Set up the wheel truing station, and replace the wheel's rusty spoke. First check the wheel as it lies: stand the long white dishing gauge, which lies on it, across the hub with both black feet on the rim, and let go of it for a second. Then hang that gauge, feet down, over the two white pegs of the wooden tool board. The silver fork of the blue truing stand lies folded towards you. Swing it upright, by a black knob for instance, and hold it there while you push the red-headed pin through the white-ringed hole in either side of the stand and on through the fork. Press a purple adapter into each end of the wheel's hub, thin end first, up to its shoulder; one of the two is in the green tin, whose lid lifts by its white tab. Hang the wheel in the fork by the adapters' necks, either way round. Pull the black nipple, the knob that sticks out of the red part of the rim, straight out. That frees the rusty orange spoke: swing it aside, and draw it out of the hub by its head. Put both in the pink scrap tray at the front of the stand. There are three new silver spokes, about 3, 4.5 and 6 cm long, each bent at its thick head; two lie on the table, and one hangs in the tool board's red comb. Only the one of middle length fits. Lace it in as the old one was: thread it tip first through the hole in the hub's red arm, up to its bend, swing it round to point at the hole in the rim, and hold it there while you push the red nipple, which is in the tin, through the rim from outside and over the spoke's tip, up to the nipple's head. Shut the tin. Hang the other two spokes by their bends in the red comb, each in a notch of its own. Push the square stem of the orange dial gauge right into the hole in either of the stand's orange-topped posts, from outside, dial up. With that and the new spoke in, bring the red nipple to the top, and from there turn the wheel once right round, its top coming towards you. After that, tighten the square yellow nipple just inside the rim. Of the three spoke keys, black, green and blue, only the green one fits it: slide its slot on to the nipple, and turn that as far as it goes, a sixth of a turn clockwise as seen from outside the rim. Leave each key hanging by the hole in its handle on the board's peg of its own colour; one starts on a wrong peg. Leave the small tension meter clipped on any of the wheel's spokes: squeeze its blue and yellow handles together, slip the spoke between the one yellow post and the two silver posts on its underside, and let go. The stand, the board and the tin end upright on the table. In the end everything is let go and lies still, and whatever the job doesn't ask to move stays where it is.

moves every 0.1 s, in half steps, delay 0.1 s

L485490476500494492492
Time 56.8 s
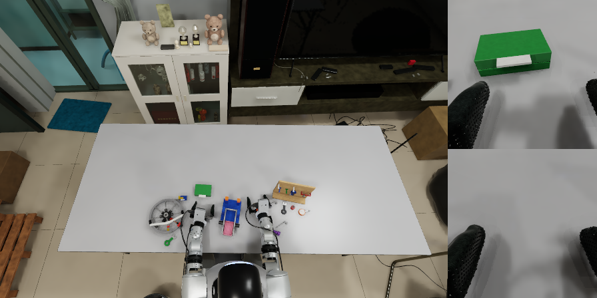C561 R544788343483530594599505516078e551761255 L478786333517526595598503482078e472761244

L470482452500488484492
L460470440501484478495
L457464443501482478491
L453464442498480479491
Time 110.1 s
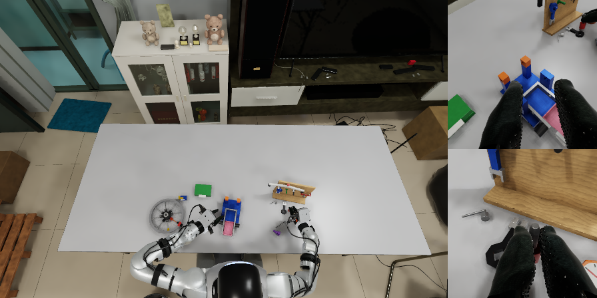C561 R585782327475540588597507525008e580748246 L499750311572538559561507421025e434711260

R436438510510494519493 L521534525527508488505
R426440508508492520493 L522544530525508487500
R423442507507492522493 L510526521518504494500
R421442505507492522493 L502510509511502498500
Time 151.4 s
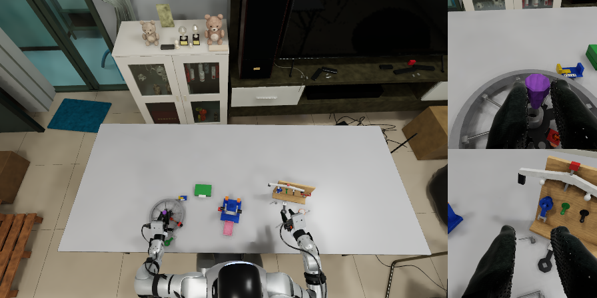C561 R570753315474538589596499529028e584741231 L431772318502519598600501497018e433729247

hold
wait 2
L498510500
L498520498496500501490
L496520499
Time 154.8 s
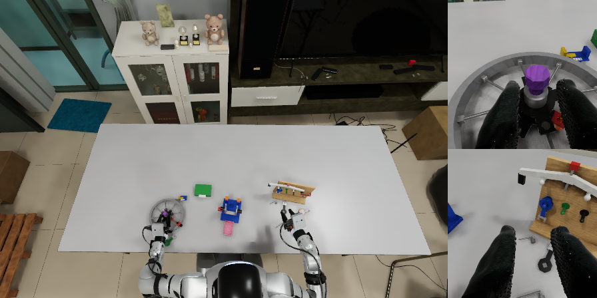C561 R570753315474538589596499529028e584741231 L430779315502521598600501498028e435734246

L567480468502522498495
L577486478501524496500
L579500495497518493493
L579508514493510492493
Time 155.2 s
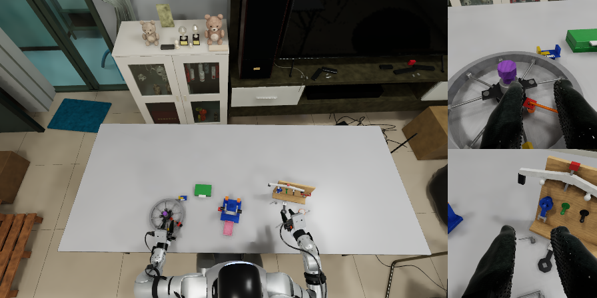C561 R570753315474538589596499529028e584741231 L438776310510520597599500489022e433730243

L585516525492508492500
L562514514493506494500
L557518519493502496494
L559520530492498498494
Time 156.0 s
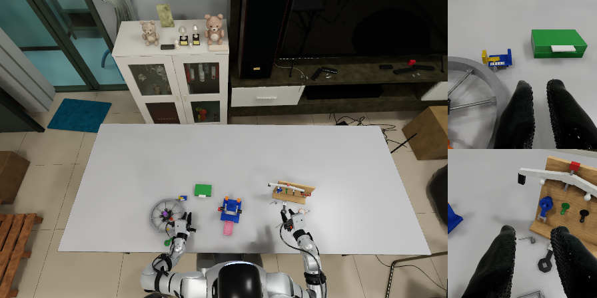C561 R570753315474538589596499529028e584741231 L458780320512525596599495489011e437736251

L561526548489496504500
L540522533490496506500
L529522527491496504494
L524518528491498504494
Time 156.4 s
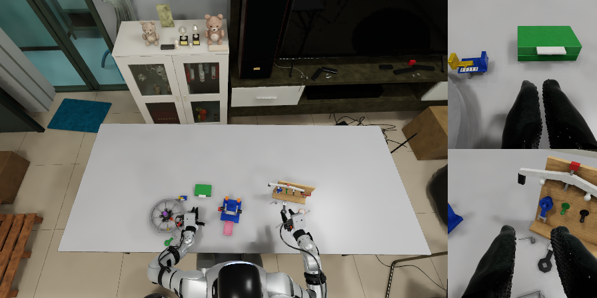C561 R570753315474538589596499529028e584741231 L467784327509530595600497492003e441740257

L528516529491498504500
L523512526493498505500
L520510519493498503500
L516506518
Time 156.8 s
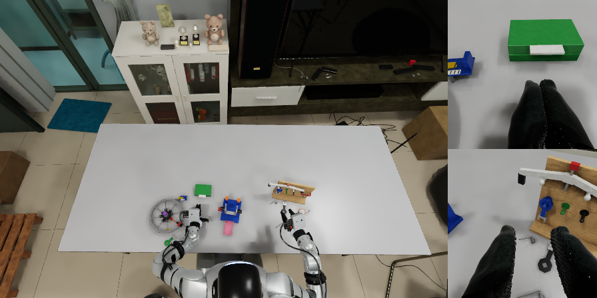C561 R570753315474538589596499529028e584741231 L470787331506535593600499494000e444742261

L517504516
L515502516498500502500
L517500516
L516500518
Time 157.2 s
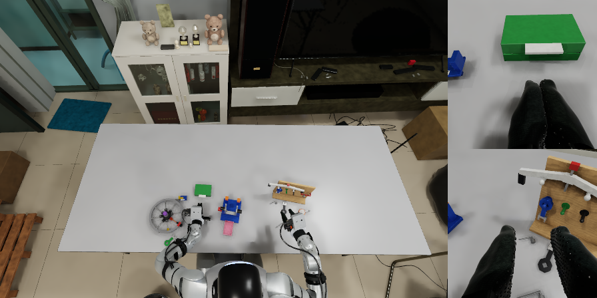C561 R570753315474538589596499529028e584741231 L471788333504538592600500495000e446743263

L515498514
L512494509
L511492507
L511492507
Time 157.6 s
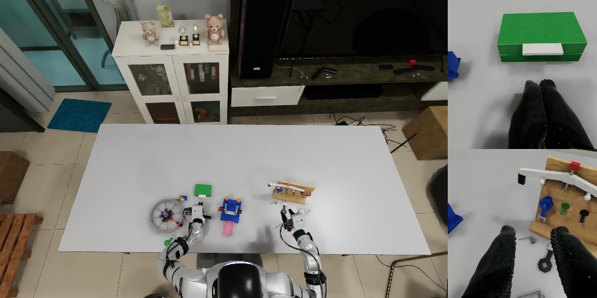C561 R570753315474538589596499529028e584741231 L472789335503539592600501496000e447744264

L511490507
L511490507
L509492504
L508496502
L506498501
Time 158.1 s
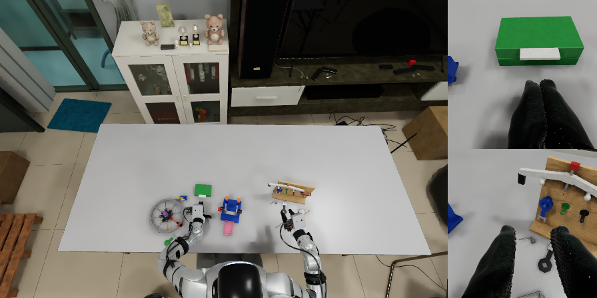C561 R570753315474538589596499529028e584741231 L473789335504538592600501495000e447744264

hold
hold
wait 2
L502504511
L503508521
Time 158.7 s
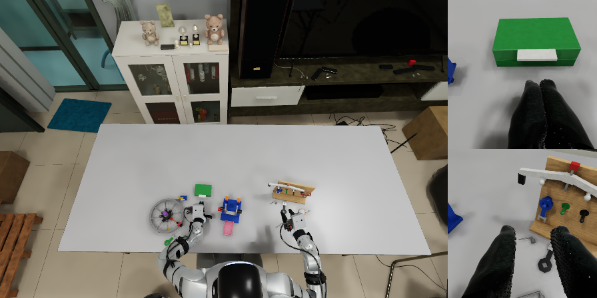C561 R570753315474538589596499529028e584741231 L473788336505538593600500495000e448744265

L499512531498500502500
L495516530
L492500525
L492482519496498501500
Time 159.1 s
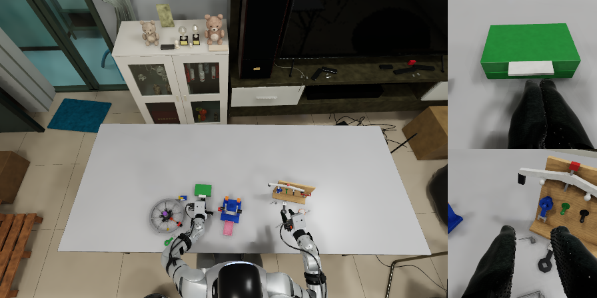C561 R570753315474538589596499529028e584741231 L475789340506538592600500493000e450744268

L492464519493498503500
L498456518492498500500
L501456523490498500500
L501458525490498500500
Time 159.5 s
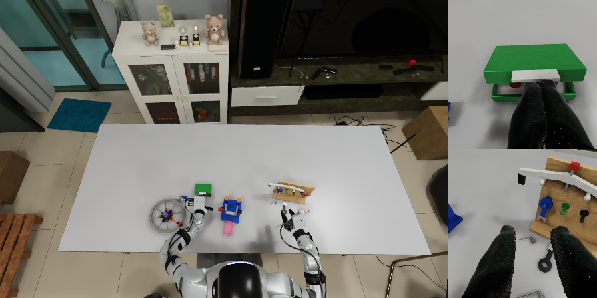C561 R570753315474538589596499529028e584741231 L475783344505540591600501494000e449740271

L499462533490498500500
L496466538490498500500
L494476544490498500500
L496482546490498498500
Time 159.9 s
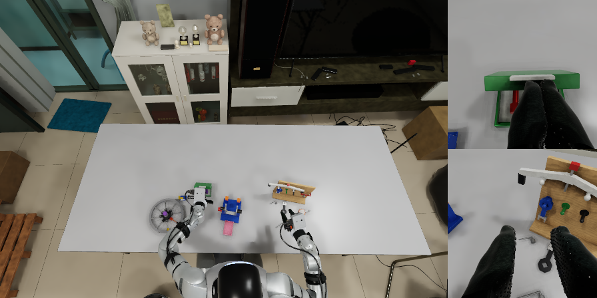C561 R570753315474538589596499529028e584741231 L475776350505545589600502493000e450736275

L493494529494496499500
L490496526494496499500
L494496527
L495490515496498499515
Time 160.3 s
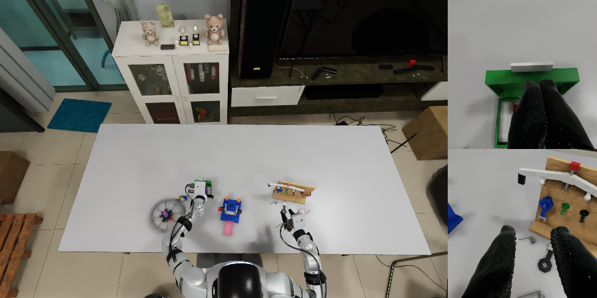C561 R570753315474538589596499529028e584741231 L476774356506548588600501493000e452733279

L491490496498496500515
L491486486500496500511
L498490489
L496492491500498500516
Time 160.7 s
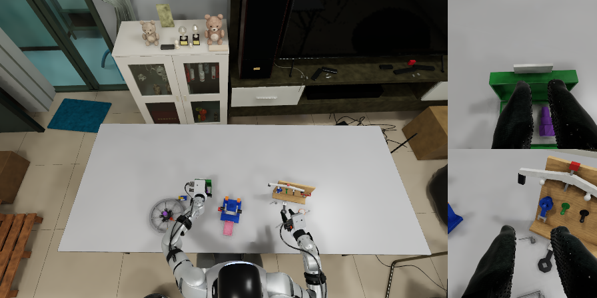C561 R570753315474538589596499529028e584741231 L475773356505549587600501493014e452732279

L494492488498498500516
L495492487498498498509
L495492485
L496492491
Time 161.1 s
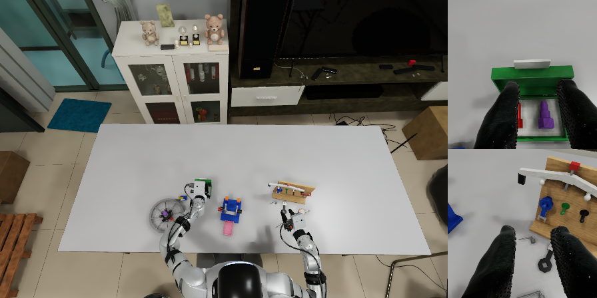C561 R570753315474538589596499529028e584741231 L475772354505549587600502493029e450732278

L497494495
L496498499
L494498501
L493498503
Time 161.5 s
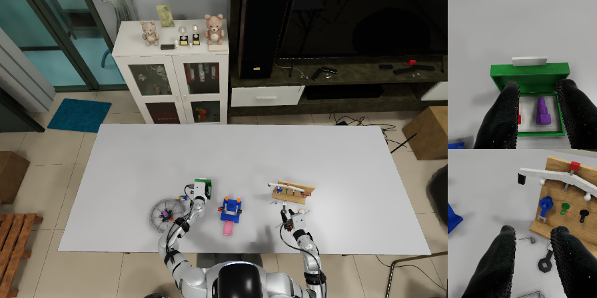C561 R570753315474538589596499529028e584741231 L476771353506549587600501493029e449732277

L494498501
L494498501
L496500501
hold
hold
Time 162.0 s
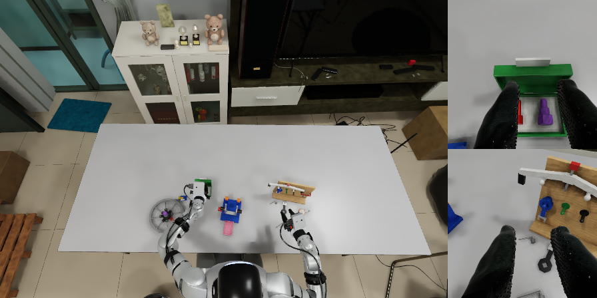C561 R570753315474538589596499529028e584741231 L475771353505549587600501494029e449732277

hold
L505522485491500502500
L510540472484500500500
L516548467481500502500
L515534477487500501500
L513528478489500502495
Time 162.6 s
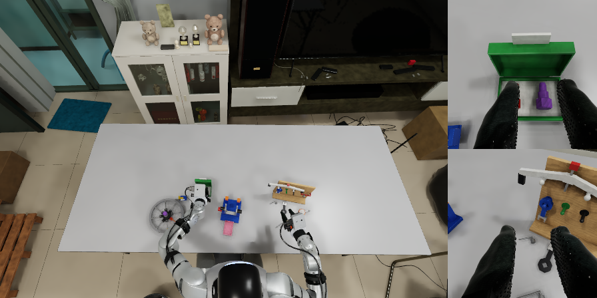C561 R570753315474538589596499529028e584741231 L476776349503555583600501495029e450733277

L511526480489500502495
L513528480488502499500
L512526482490502500500
L508522483492502500500
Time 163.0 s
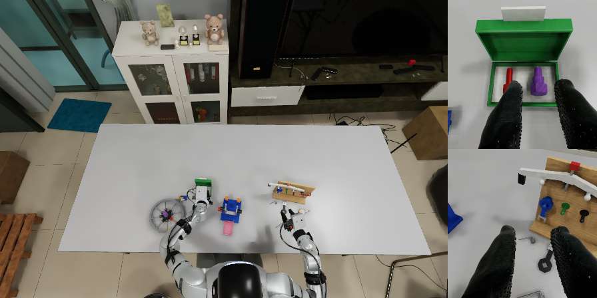C561 R570753315474538589596499529028e584741231 L477780346503560580600501496025e450734277

L505520485491500502500
L505518487493500503500
L507520487494500501500
L507516489494502501500
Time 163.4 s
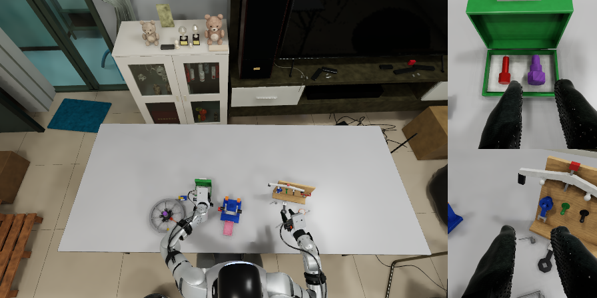C561 R570753315474538589596499529028e584741231 L478783344502563577600501496025e451735277

L504512493
L501508494
L503504497
L503504497
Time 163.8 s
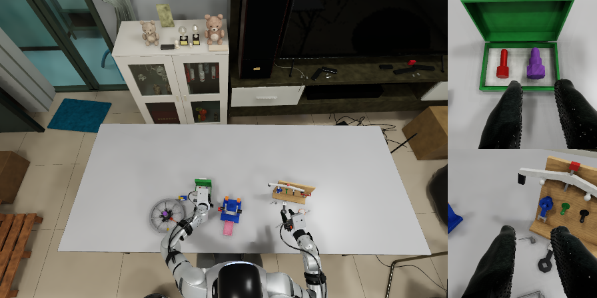C561 R570753315474538589596499529028e584741231 L478784344502565576600501496025e451735277

L503502497
L503502497
L503502497
hold
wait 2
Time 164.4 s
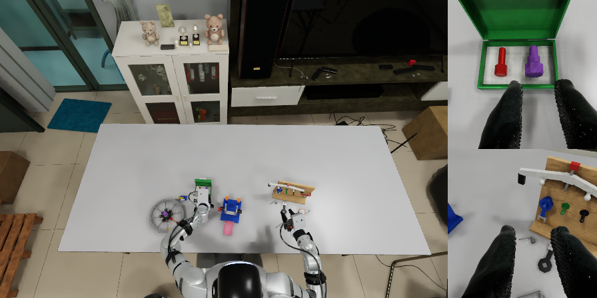C561 R570753315474538589596499529028e584741231 L478784343503565576600501496025e451735277

hold
L501510513
L502518521
L498520526
L492512525
L495510521
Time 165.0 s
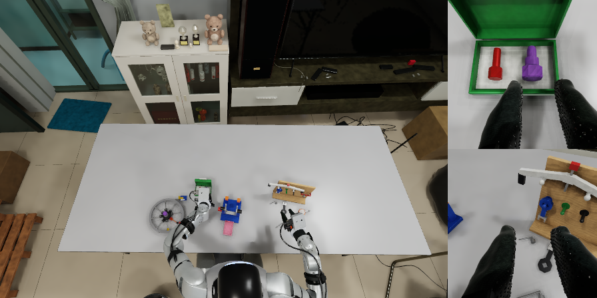C561 R570753315474538589596499529028e584741231 L479788345503566575600500496025e454736278

L496508518
L497506516
L498506516
L500506516
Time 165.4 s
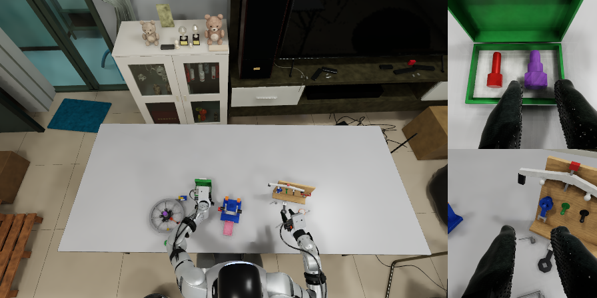C561 R570753315474538589596499529028e584741231 L479790348503566575600500496025e457737279

L499504514
L498502510502500502475
L499500506502500502475
L501498506502500502482
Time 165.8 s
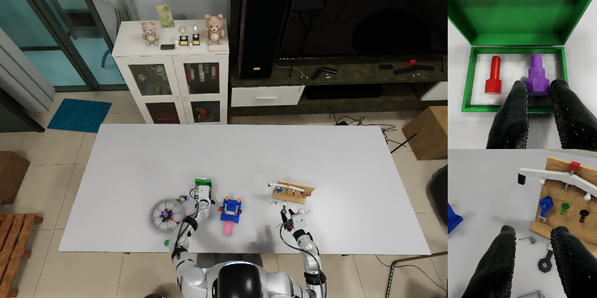C561 R570753315474538589596499529028e584741231 L479791349503566575600500496018e459737280

L501496504502500502482
L501498504502500502482
L502498502
hold
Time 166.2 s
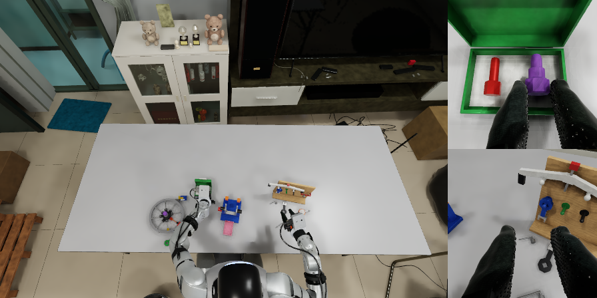C561 R570753315474538589596499529028e584741231 L479791350502566575600501496018e459737280

hold
hold
L500476500
L498452500
L499450469498498498490
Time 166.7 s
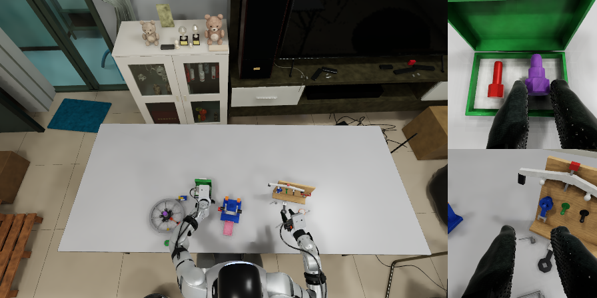C561 R570753315474538589596499529028e584741231 L478789350501565576600503496018e458737280

L501462441497496495490
L504474429497496495490
L515484425499494496490
L515494423499490496490
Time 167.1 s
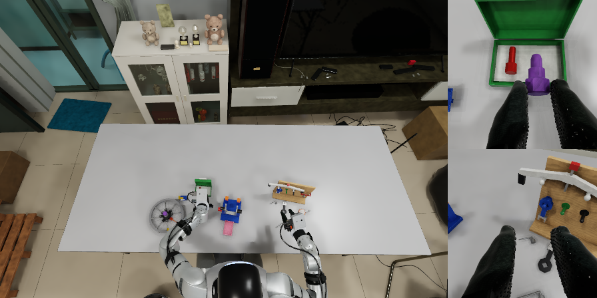C561 R570753315474538589596499529028e584741231 L476783341498566575600504499018e450735275

L518498420499488494490
L520504429499482494490e497538460
L524510440501480496490e509544469
L522508456502480498490
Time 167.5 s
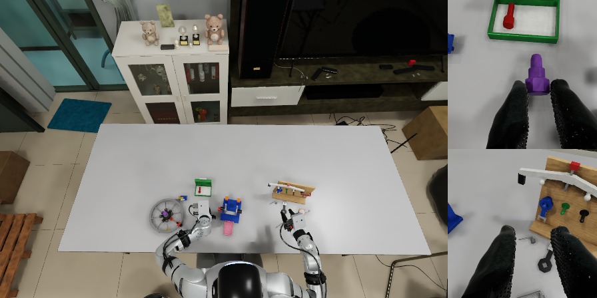C561 R570753315474538589596499529028e584741231 L479785327493568573600502508018e447739269

L516504467502482500490
L512508474500490498490
L510514482498492498490
L509518488498492500490
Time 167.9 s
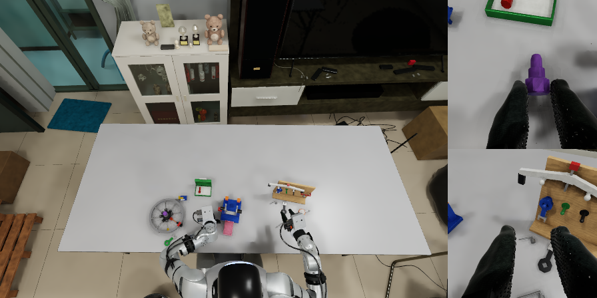C561 R570753315474538589596499529028e584741231 L482786322487567573599501517018e450744267

L511522488498492500490
L505522489498492502490
L505520489498492500490
L504520491
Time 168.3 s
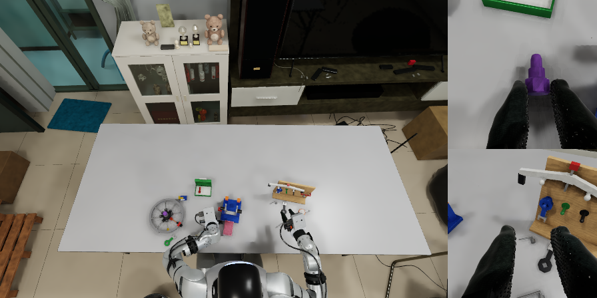C561 R570753315474538589596499529028e584741231 L484788321483567572598501521018e452747267

L502522492
L499520494
L502514492
L502510492
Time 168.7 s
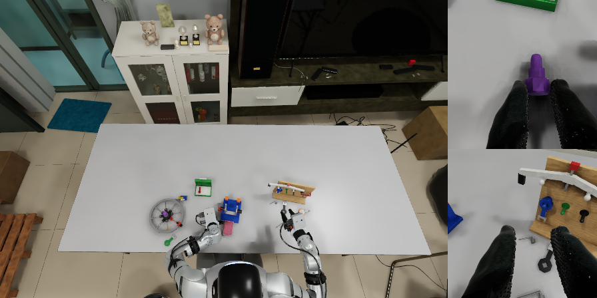C561 R570753315474538589596499529028e584741231 L483790321481567572597502524018e453748266

L504508491498502500514
L504508491498502500511
L504506491498502500509
L502506492
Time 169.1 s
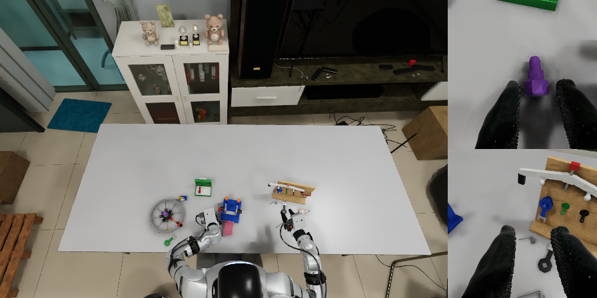C561 R570753315474538589596499529028e584741231 L483791321481567572597502523028e453748266

L503504495
L503502497
hold
hold
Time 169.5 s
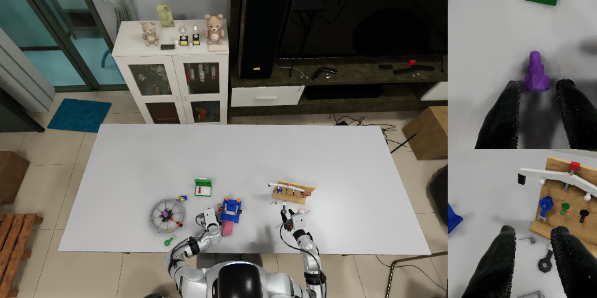C561 R570753315474538589596499529028e584741231 L484792320482567572597502523028e453748266

hold
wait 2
L504484482
L508468465
L488444461506504499500
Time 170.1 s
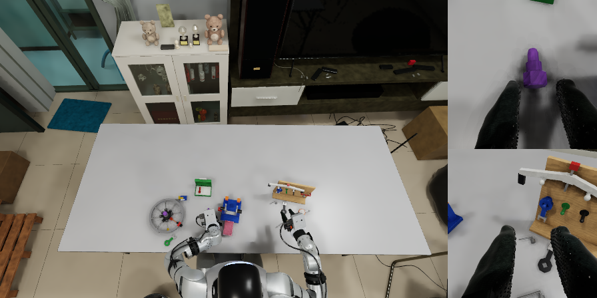C561 R570753315474538589596499529028e584741231 L484790319482567572597502522028e452748265

L467430466514508501500
L438418484524510503500
L434412500531514501500
L427414523531516499500
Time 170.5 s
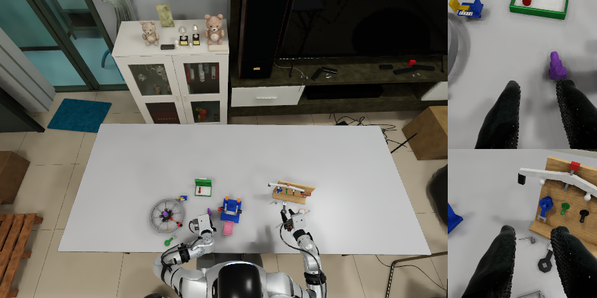C561 R570753315474538589596499529028e584741231 L476779313484561578598503518028e443741259

L432416540531516499500
L434424559529514498500e467434472
L433430569527512498500
L441446563521506498500
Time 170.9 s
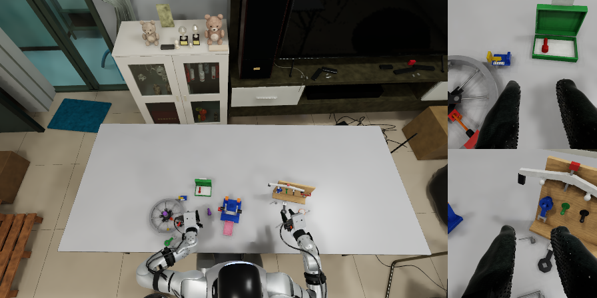C561 R570753315474538589596499529028e584741231 L464766320492547588600501508028e434728253

L454458549515502499500
L468470534511500498500
L470476526510500500500
L472478523508498502500
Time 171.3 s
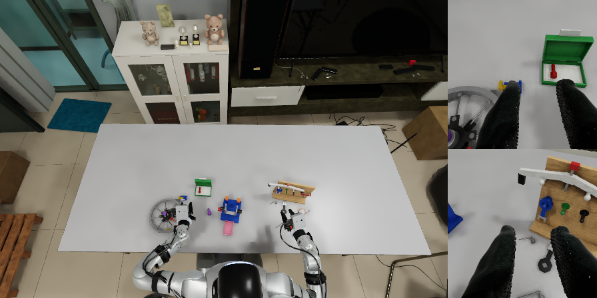C561 R570753315474538589596499529028e584741231 L458761327496540591600500504028e433724252

L475478521508498502500
L477480520506498501500
L476482517506498501500
L475480519506498501500
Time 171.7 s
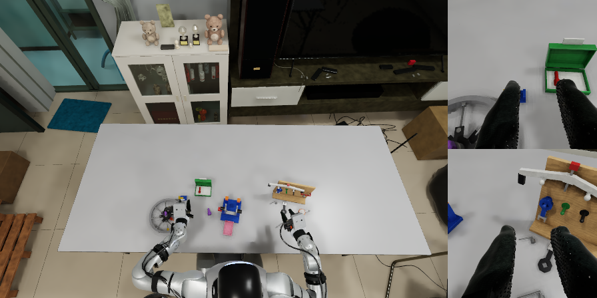C561 R570753315474538589596499529028e584741231 L456759329498538592600500503028e432723252

L478482518506496501500
L481484512506496501500
L486488509504496501500
L488488508
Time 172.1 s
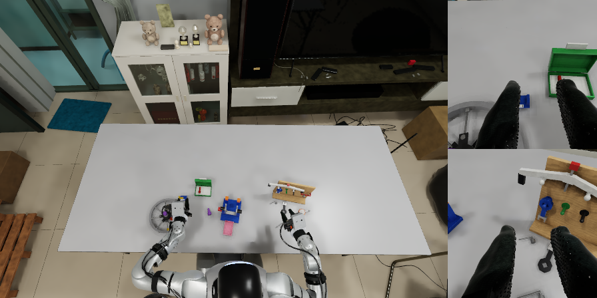C561 R570753315474538589596499529028e584741231 L454758330498537593600500502028e432722252

L486488507504496501500
L488488508504496501500
L490490506
L493494505
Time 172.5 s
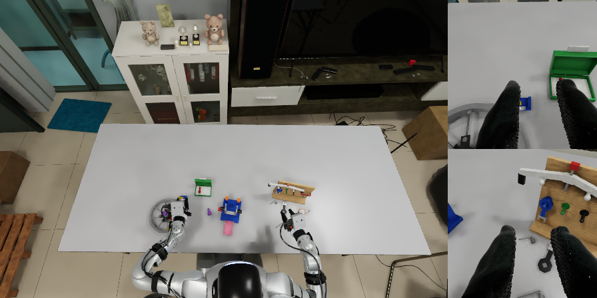C561 R570753315474538589596499529028e584741231 L453757331497536593600500503028e432722252

L496496501
hold
hold
hold
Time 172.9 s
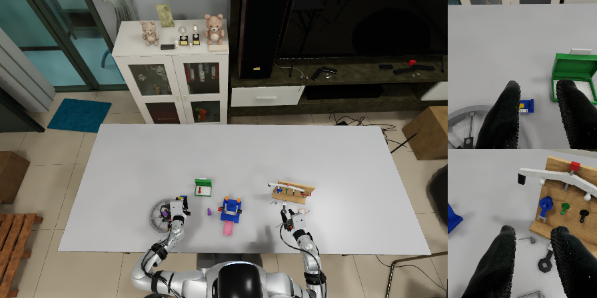C561 R570753315474538589596499529028e584741231 L453757331496535593600500504028e432722252

hold
R471502492494500501500
R442504483488500499500
R415506475482498500500
R435510477484498500500
R434518475481498502500
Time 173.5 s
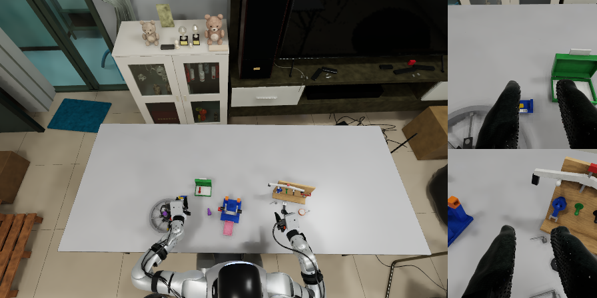C561 R562752313475543587596499528028e584742234 L453756331497535593600500504028e432722252

R430520476481500502500
R412520472479498503500
R432522475481498502500
R432528475479498502500
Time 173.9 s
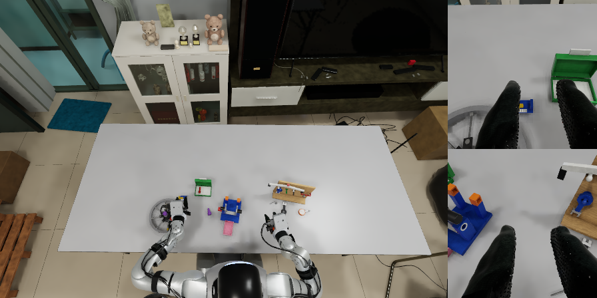C561 R550753311476549584596501527028e583744242 L453756331497535593600500504028e432722252

R429528478479500502500
R412530474477498503500
R434530475481498502500
R433536477479498502500e479506547
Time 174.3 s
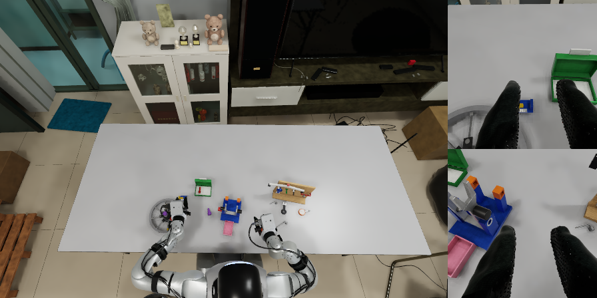C561 R539756309476556580596504526028e581746252 L453757331497535593600500504028e432722252

R433536481480500500500e470510553
R418538482479500502500
R441538481482500500500
R444538485484500498500
